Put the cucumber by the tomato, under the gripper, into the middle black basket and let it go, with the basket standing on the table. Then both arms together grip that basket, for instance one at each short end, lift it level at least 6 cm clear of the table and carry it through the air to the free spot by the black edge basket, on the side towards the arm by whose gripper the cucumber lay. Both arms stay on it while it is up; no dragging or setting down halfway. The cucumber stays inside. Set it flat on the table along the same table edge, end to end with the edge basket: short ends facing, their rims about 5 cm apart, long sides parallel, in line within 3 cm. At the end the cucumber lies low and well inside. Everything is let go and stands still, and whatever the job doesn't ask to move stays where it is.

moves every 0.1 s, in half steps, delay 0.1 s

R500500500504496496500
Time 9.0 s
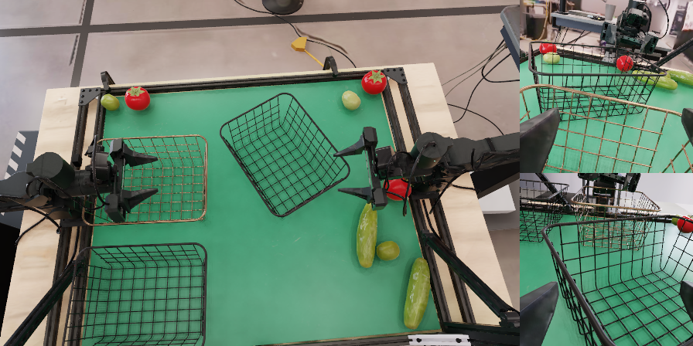C568 R542681325402519499497491600080 L442675322599509512514482403080

R500498500507490490500
R502496496511482483500
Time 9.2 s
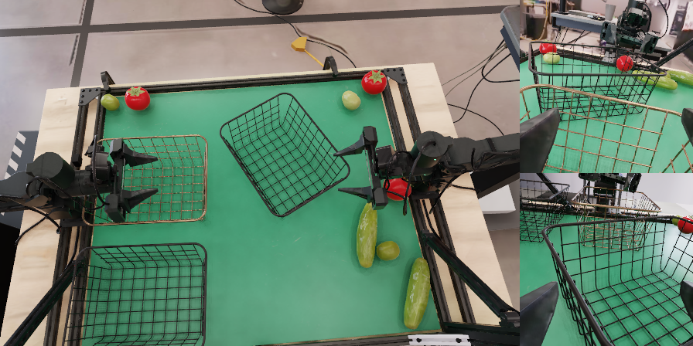C568 R542681325402520498496489599080 L442675322599509512514482403080

R504496494516478477500
R509494489518474475500
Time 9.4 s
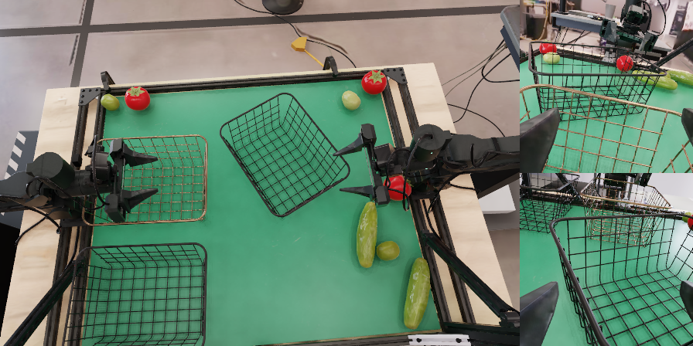C568 R542680325404526492488486598080 L442675322599509512514482403080

R513494483518474475500
R520492475518474475500 L500500500493500512500
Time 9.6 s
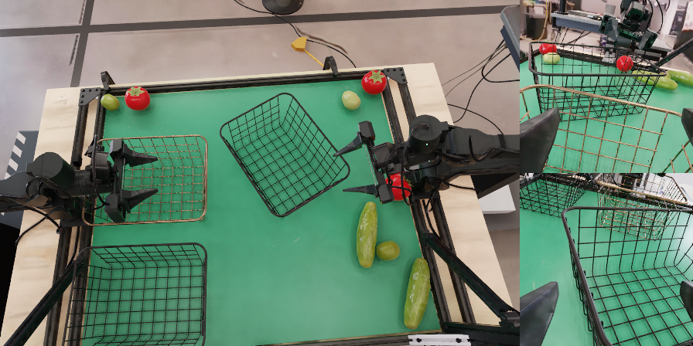C568 R543680323408535485478481596080 L442675322599509512514482403080

R522494471518474475500 L500498500489500521500
R526494468518474475500 L509496513484500527500
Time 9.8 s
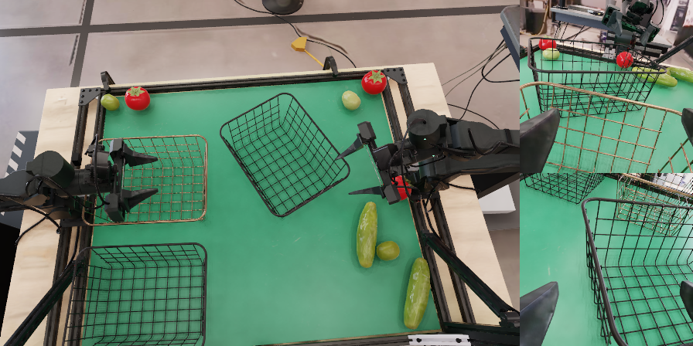C568 R545679321411542481470478593080 L442675322599512512514481403080

R528496464518474475500 L520498525482500529500
R530498462518476475495 L533494542482500529500
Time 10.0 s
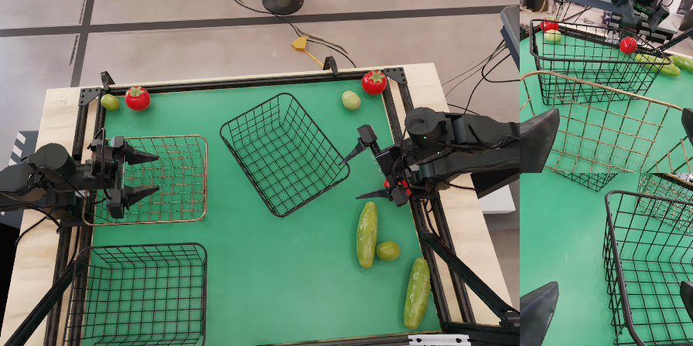C568 R548678317419553475457475587080 L443674324596525511517476404080

R530500464517476477495 L543494549482500531500
R521502477511484485500 L530496536489500519500
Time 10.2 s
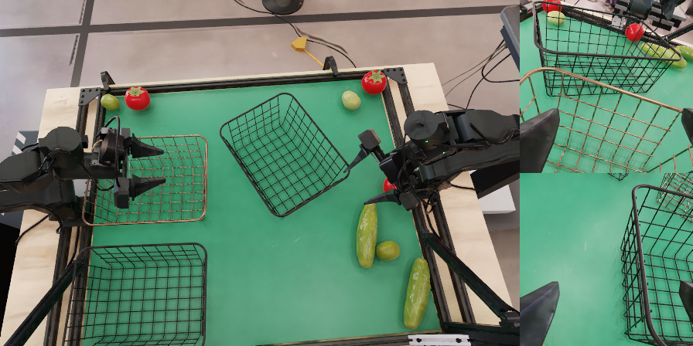C568 R551678313426561471447474581077 L446674328593536509520471406080

R519502479509486487500 L532498536491502517489
R522504473511484483500 L539500547489502521489
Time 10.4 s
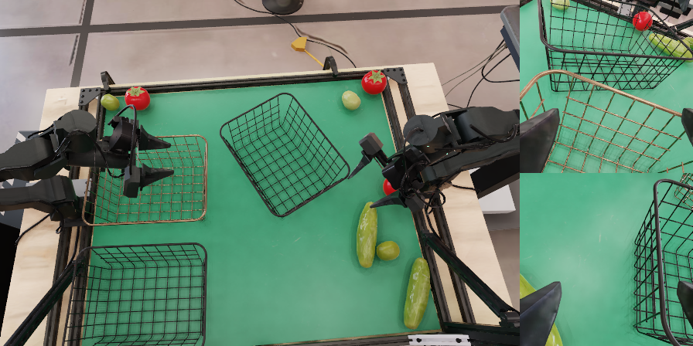C568 R554678311431566470441474577076 L450674332590543508523469408078

R522502473511484483500 L539494547489500519493
R522508475513484483494 L537498544489500521488
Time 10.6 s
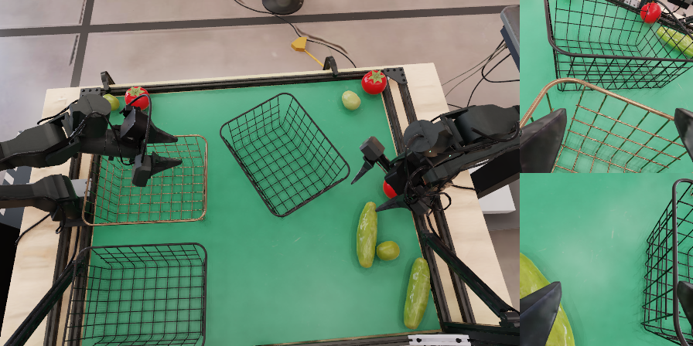C568 R556679308437571468435475572076 L454674337587550506525467409070

R524512473513482481494 L541498551486500523488
R522512475511484485500 L535496544489500519493
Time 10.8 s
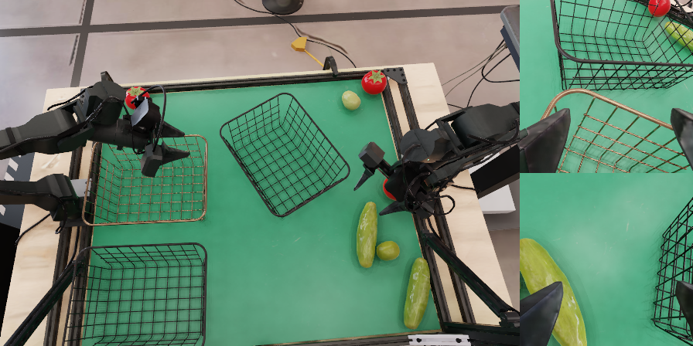C568 R558680305444577468429476566073 L457674341582557503528465411062

R519516477513484485500 L537500544489500521488
R522524475515482481500 L543502551486500525488
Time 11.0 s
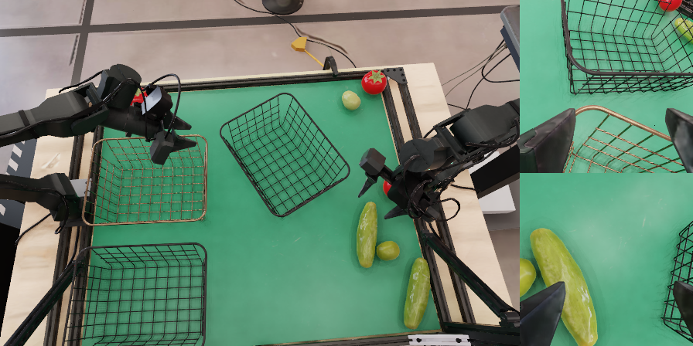C568 R560681303451581468424477561071 L461674346578562501530463412057

R517518481511486485500 L531500542489500519492
R515522483511484483494 L532500538487500521487
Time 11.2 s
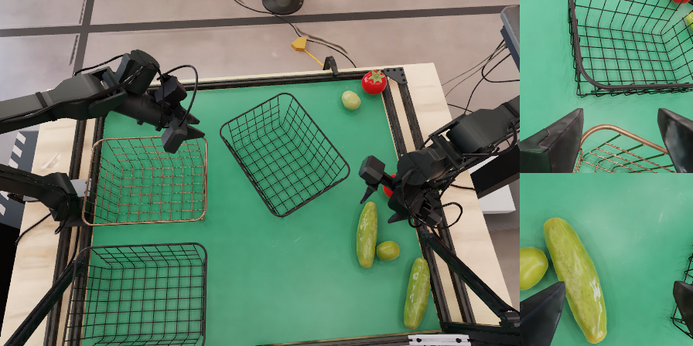C568 R562683301456585470420478556071 L464674350574567499533462413048

R515526483513480481494 L534502540484500525488
R511522487511484485500 L526500532491502519493
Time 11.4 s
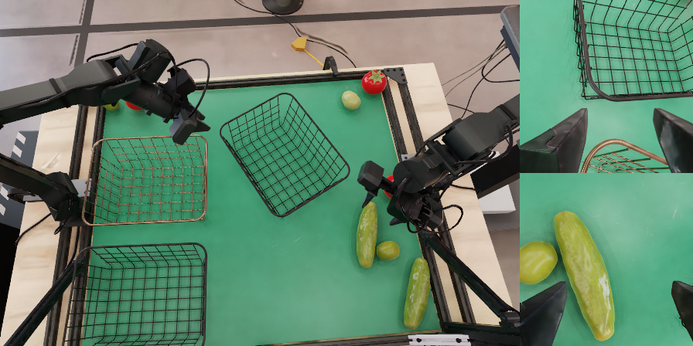C568 R563685300462588471417481553069 L467674353569572495535461415043

R508520493511486485500 L520502525491502517488
R506522492511484485500 L520502525489500519489
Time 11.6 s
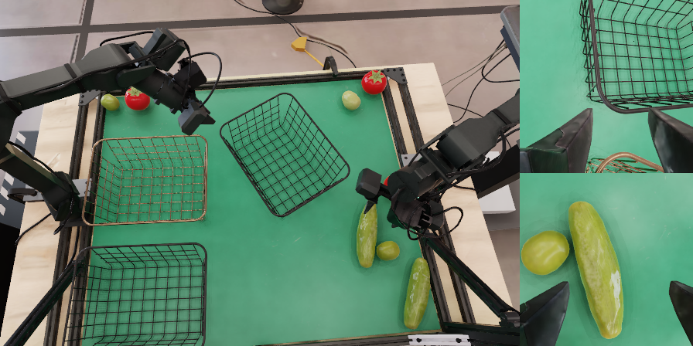C568 R565688298470591473412484545066 L470674357563577492539460417036

R508520493511484485500 L518500525489500519493
R504512496507490490500 L511502515493500512500
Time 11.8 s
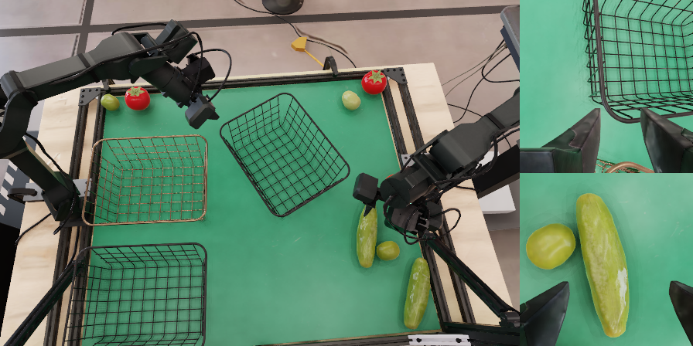C568 R566690297476594475409488541065 L473674359558581489541459418026

R502514500507492490500 L509502511493500512500
R502518500507488488500 L507502512493500516500
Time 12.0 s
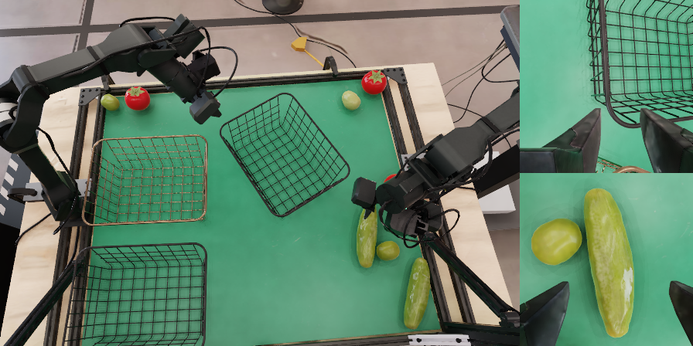C568 R567691297481595477407491535065 L474675362553583486543459420025

R502516500509488489500 L507500510493500516500
R502514500507490490500 L507502508493500512500
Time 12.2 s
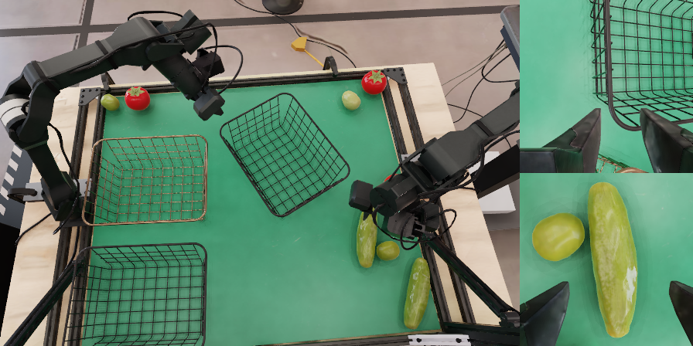C568 R567693297485596478406493532065 L475675362550585484545459421025

R500510500505494492500 L505500508495500508500
R500510500505494492500 L504502506495500508500
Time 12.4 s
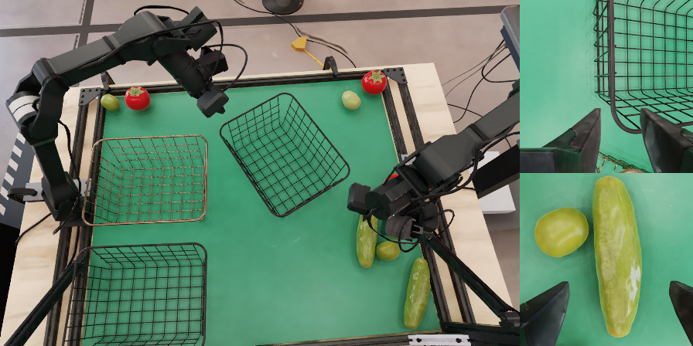C568 R567694297490598480404496528065 L476675364546587482547459422025

R500510500506492492500 L504502504495500508500
R502510502507492490500 L504500506495500510500
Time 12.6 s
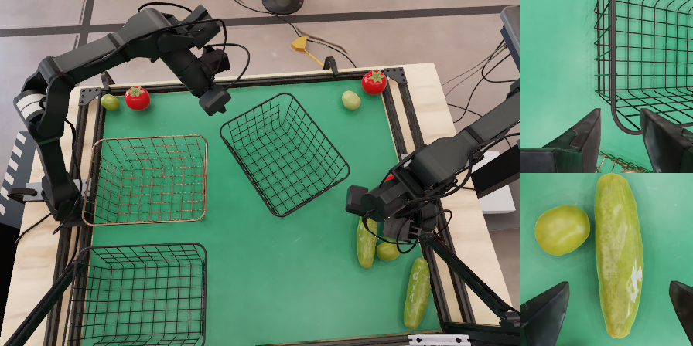C568 R567695297493598482403498526065 L476675364543588480548459422025

R502508502505492492500 L502500504495500508500
R500504500502496496500
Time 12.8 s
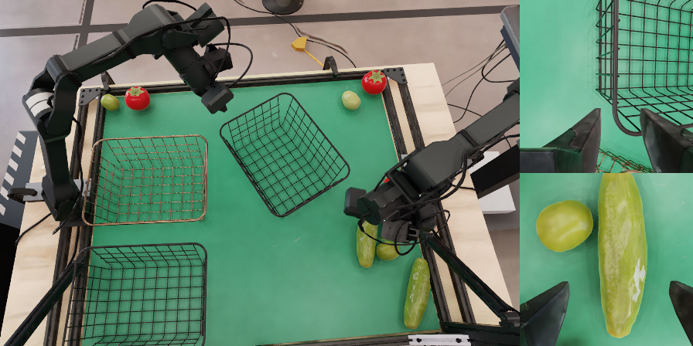C568 R567696297496599483403500524065 L477675365541589479549459423025

hold
hold
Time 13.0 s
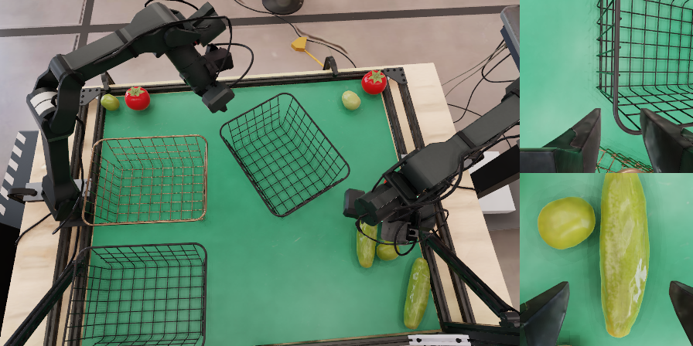C568 R567697297498599484402501521065 L476675365540589478550459423025

hold
hold
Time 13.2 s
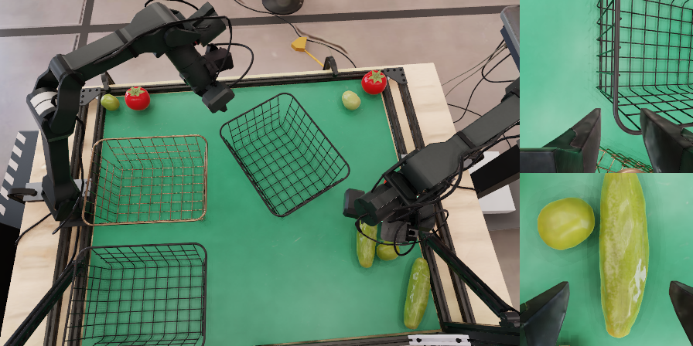C568 R567697297498599484402501522065 L476675365540589478550459423025

R498516500
R494532500
R494548500
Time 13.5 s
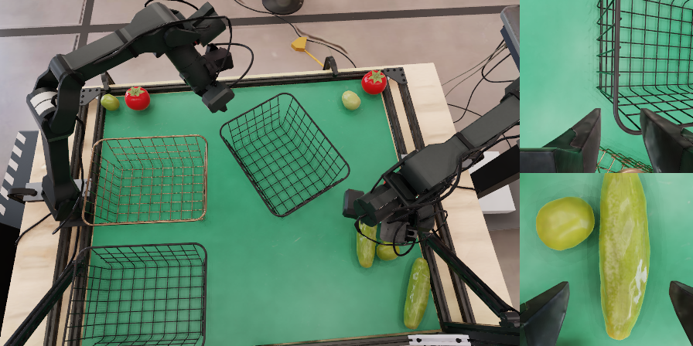C568 R567697297498599484402501522065 L476675365540589478550459423025

R492556501
R496554502
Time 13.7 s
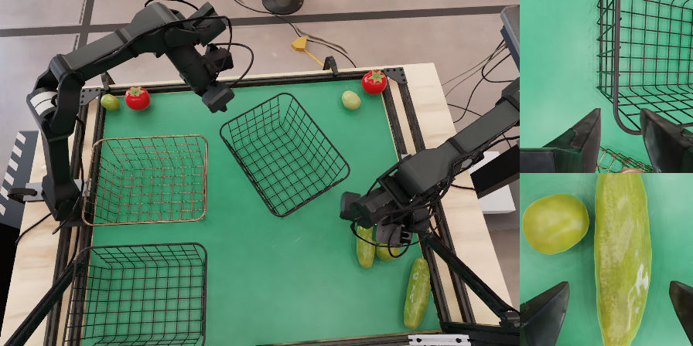C568 R566703297498599484403501522065 L476675365540589478550459423025

R498548502
R500534500
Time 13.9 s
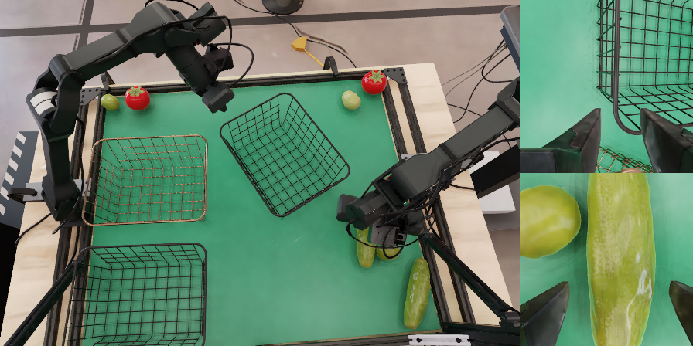C568 R566709297498599484403501522065 L476675365540589478550459423025

R500522500
R500510500500500500460
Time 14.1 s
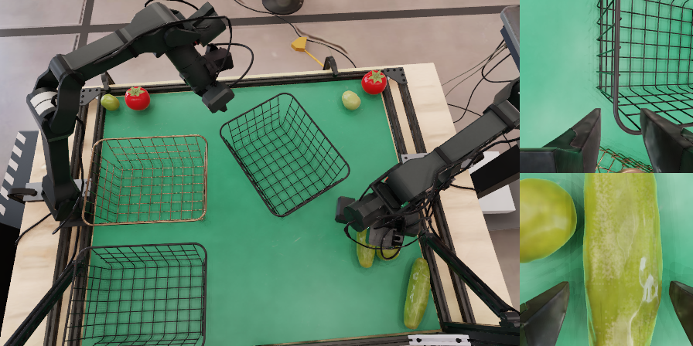C568 R566711297498599484403501522065 L476675365540589478550459423025

R502504500500500500460
R502500500500500500460
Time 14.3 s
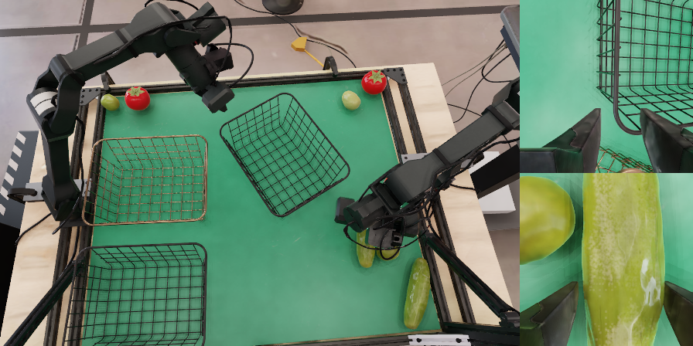C568 R566713297498599484403501522049 L476675365540589478550459423025

R502502500500500500460
R502502500500500500460
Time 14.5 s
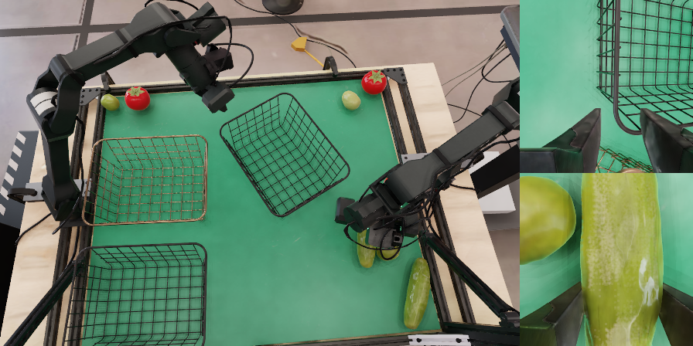C568 R566713297498599484402501522044 L476675365540589478550459423025

R500502500500500500460
hold
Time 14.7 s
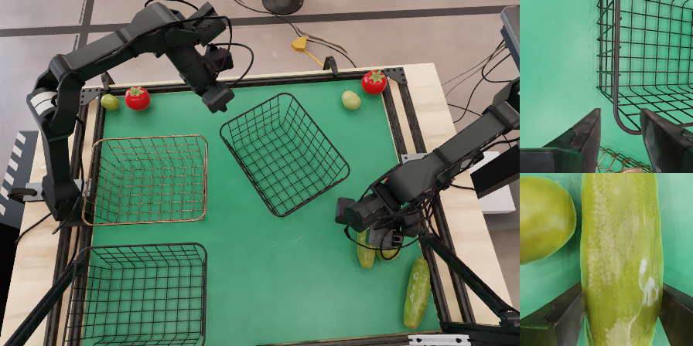C568 R566713297497599484402501522043 L476675365540589478550459423025

R502488502
R500474500
R500446500
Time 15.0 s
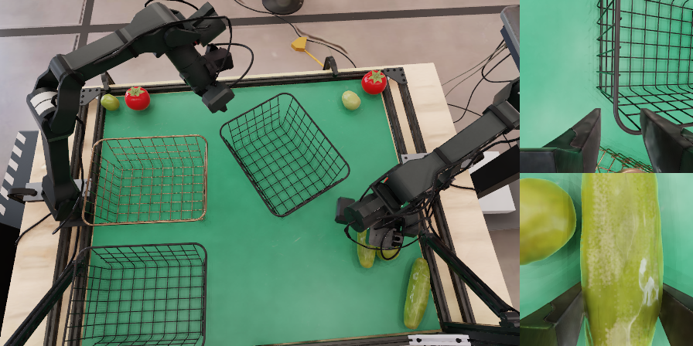C568 R566712297497599484402501522043 L476675365540589478550459423025

R500424500
R500406500
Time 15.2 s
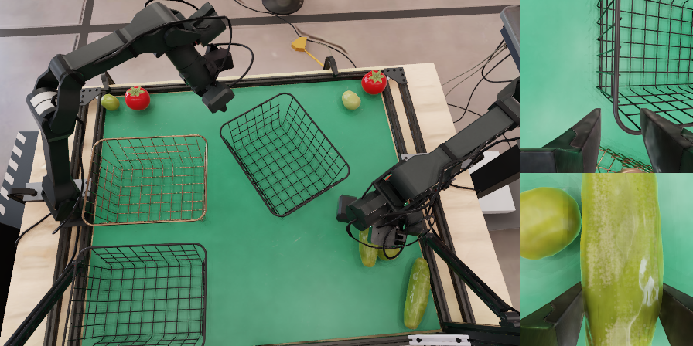C568 R566705297498599484402501522043 L476675365540589478550459423025

R500398500
R500394500
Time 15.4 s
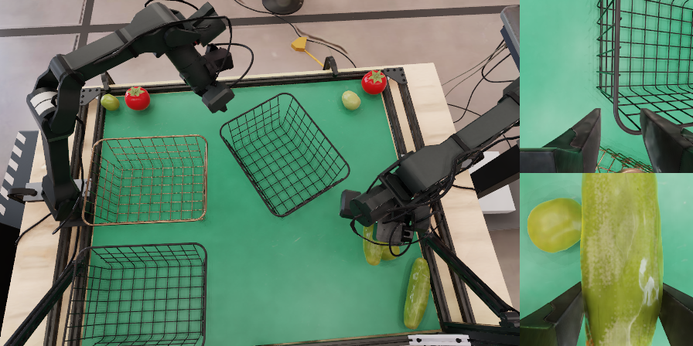C568 R566698297498599484402501522043 L476675365540589478550459423025

R502396500
R502418500
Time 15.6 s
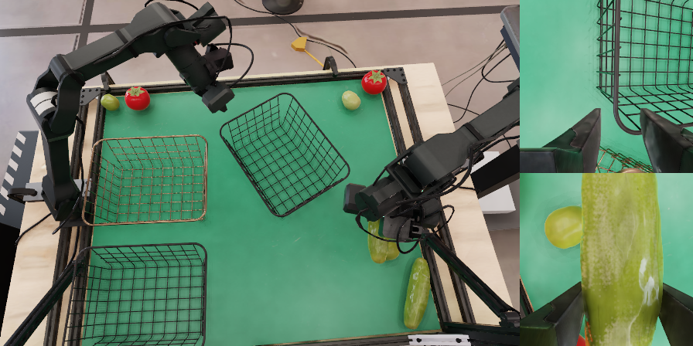C568 R565688297498599484402501522043 L476675365540589478550459423025

R500440502
R500472500
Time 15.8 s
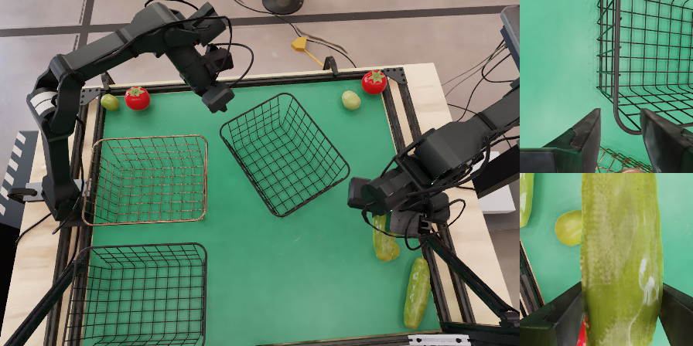C568 R565677297497599484403501522043 L476675365540589478550459423025

R498490500
hold
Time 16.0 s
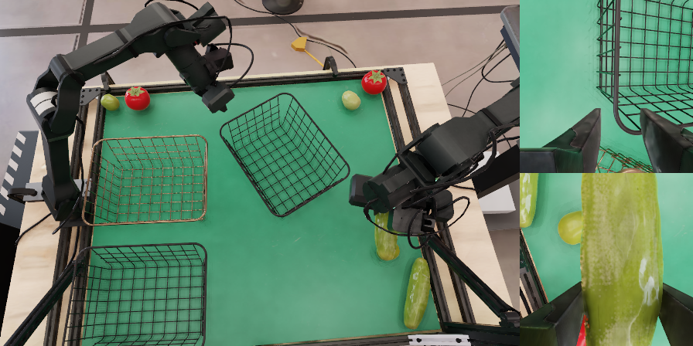C568 R565675297498599484403501522043 L476675365540589478550459423025

hold
hold
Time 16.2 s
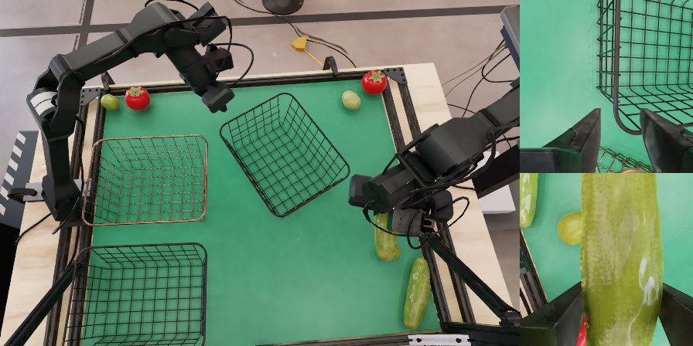C568 R565675297498599484403501522043 L476675365540589478550459423025

hold
R494500508500506500490
R485500513500514500490
R468498528500526500490
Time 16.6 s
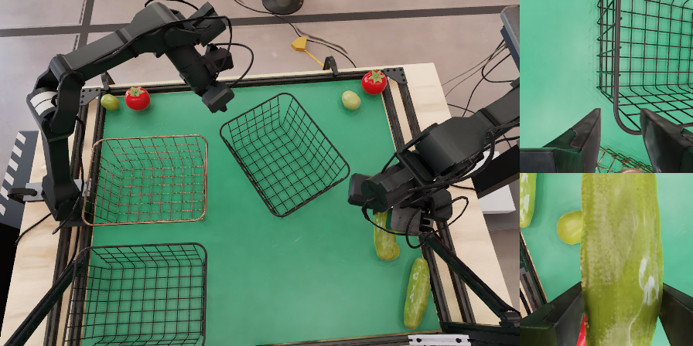C568 R564675297497599484403501524043 L476675365540589478550459423025

R455498539500536500490
R449500549500540500490
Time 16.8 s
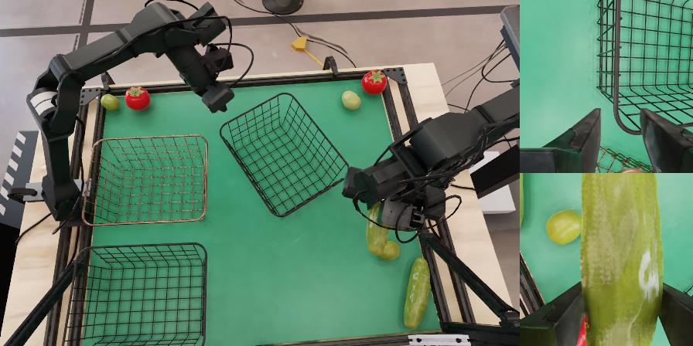C568 R561675300496599484406501534043 L476675365540589478550459423025

R445500551502540500490
R466500532502524500490
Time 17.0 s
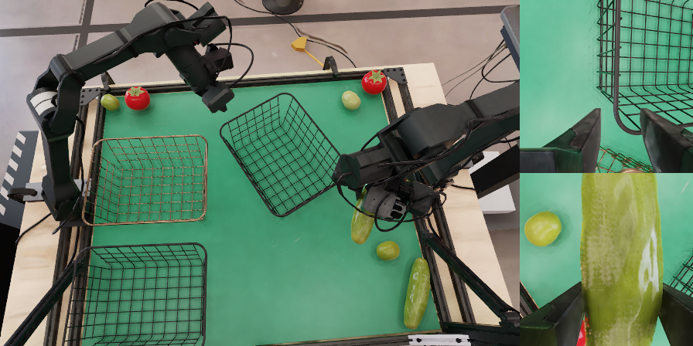C568 R555675305494599485412502547043 L476675365540589478550459423025

R466500532500526500490
R455500539500532500490
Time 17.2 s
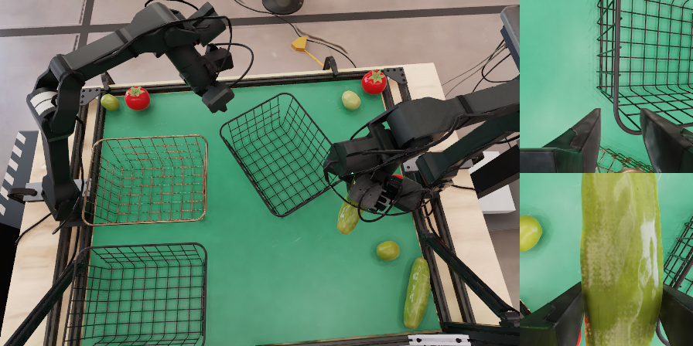C568 R552675309493599487416501555043 L476675365540589478550459423025

R464500534500524500490
R464500532500526500490
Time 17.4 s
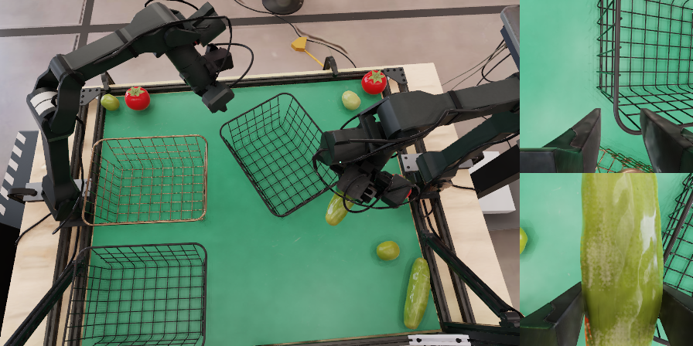C568 R547675313491599487423501564043 L476675365540589478550459423025

R455500541500532500490
R466500534500526500490
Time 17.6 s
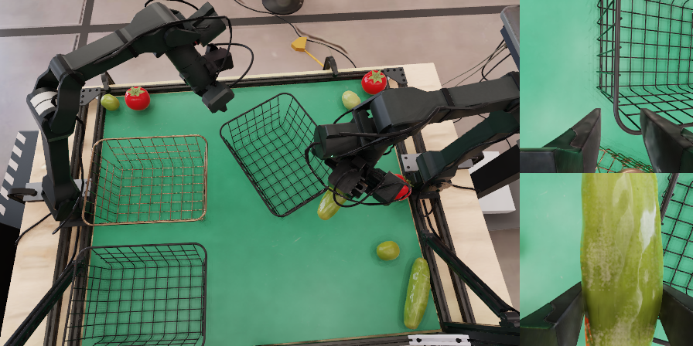C568 R545675314491599488426501567043 L476675365540589478550459423025

R464500532500526500490
R453500541500532500490
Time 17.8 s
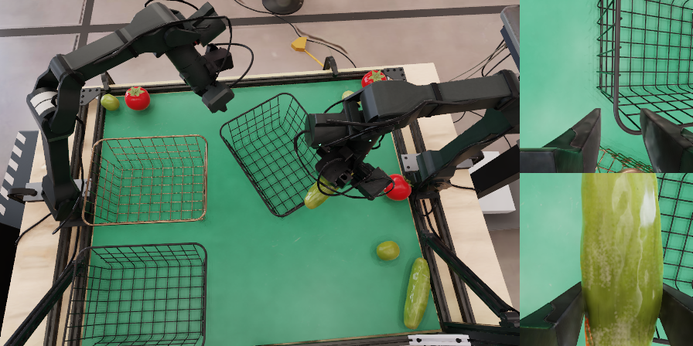C568 R541675319489599489435501576043 L476675365540589478550459423025

R464500534500526500490
R466500534500526500490
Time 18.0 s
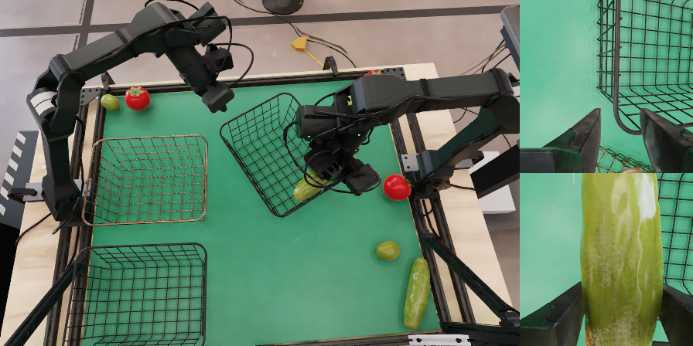C568 R535676323488599491444501583043 L476675365540589478550459423025

R455500541500532500490
R466500534500526500490
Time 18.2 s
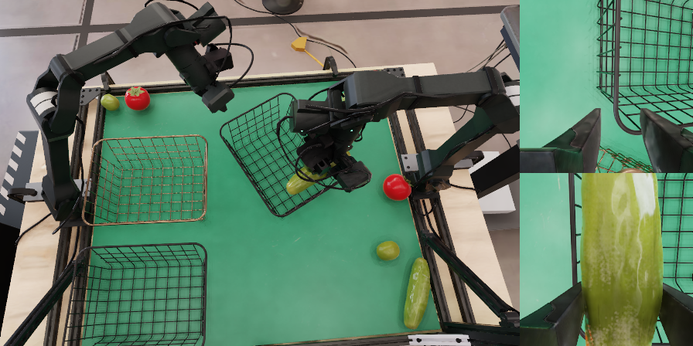C568 R532676326488599492451501587043 L476675365540589478550459423025

R466500532502528500490
R455502539500534500490
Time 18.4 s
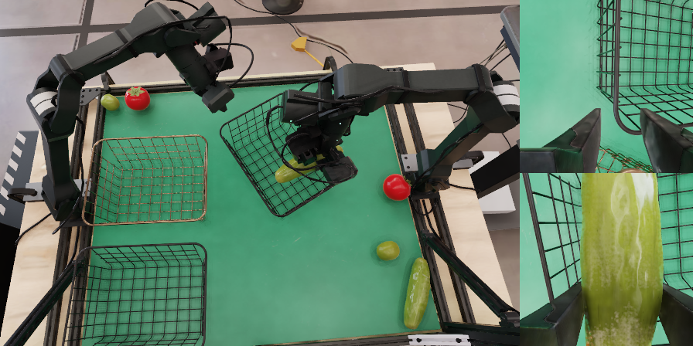C568 R528676330487599493460501592043 L476675365540589478550459423025

R449518549500540500490
R453536545500540500490
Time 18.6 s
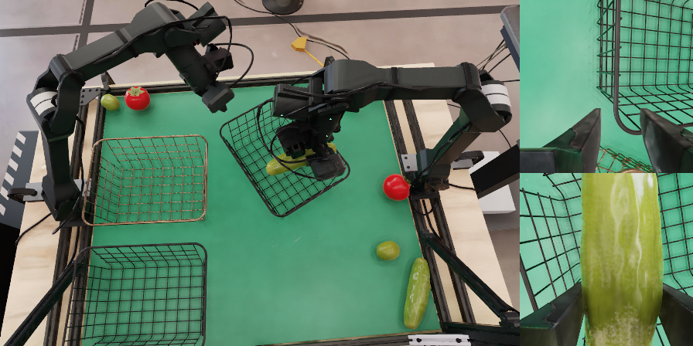C568 R523677334486599495473501596043 L476675365540589478550459423025

R472528524500524500490
R481538519500518500490
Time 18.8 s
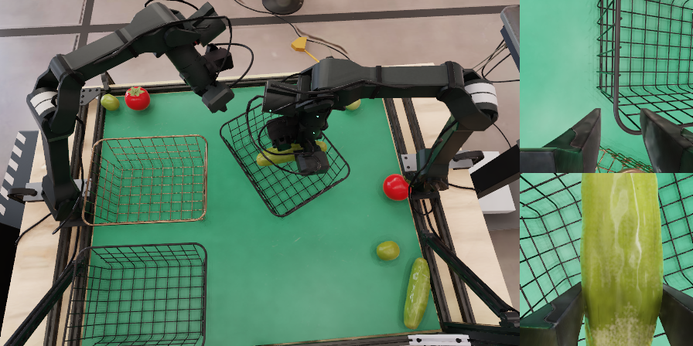C568 R520680337486599497482501598043 L476675365540589478550459423025

R481554519500518500490
R485554517502516498490
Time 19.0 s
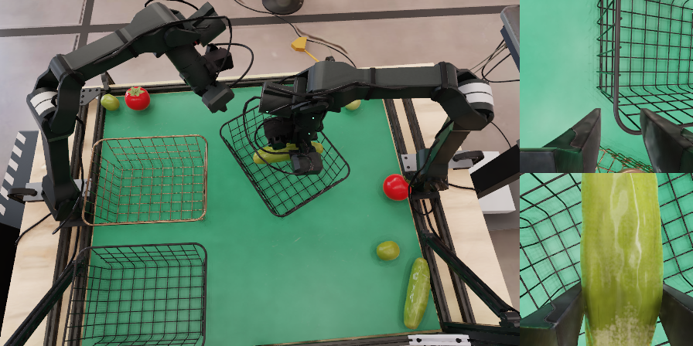C568 R518684339486599498489501599043 L476675365540589478550459423025

R489554511502512500490
R494564508500508500490
